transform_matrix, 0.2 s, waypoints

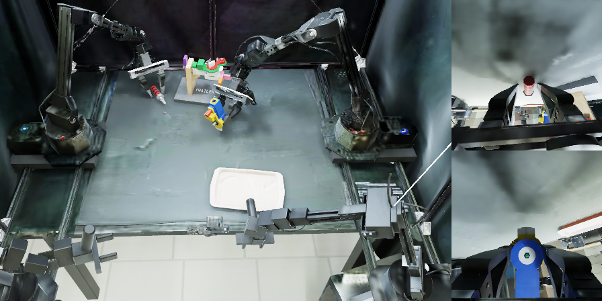R 74 -24 69, -66 41 -63, -65 -74 20, 39. L 275 223 16, -47 -25 -85, 48 -88 0, 39. Camera -883 -16 1017, 65 -2 -76, -2 -100 0
right matrix: 0.381 -0.645 -0.662 0.074 -0.537 -0.737 0.410 -0.024 -0.753 0.199 -0.627 0.069; gripper: 0.039
left matrix: 0.743 0.478 -0.468 0.275 0.405 -0.878 -0.254 0.223 -0.533 -0.001 -0.846 0.016; gripper: 0.039

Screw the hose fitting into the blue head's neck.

right matrix: 0.387 -0.636 -0.667 0.071 -0.534 -0.745 0.400 -0.024 -0.751 0.202 -0.628 0.067; gripper: 0.000
left matrix: 0.743 0.478 -0.469 0.275 0.405 -0.878 -0.254 0.223 -0.533 -0.001 -0.846 0.016; gripper: 0.040
